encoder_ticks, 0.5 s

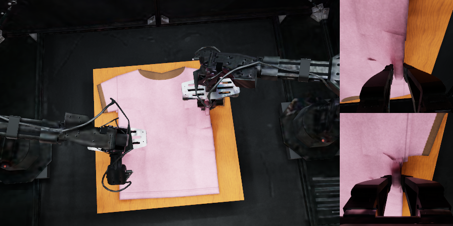R joints -17 4 15 10 75 73, 65 -122 152, -19 0 -98, -1 -100 1, 11. L joints -8 0 20 11 71 81, -6 129 153, 19 0 -98, 1 100 0, 11. Camera -182 2 1051, 26 -2 -97, -8 -100 0
1853,2089,2214,2162,2903,2876,11,1957,2053,2275,2173,2855,2968,11

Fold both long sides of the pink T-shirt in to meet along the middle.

1882,2211,1979,2156,3024,2927,0,1972,2174,2046,2165,2975,3000,0
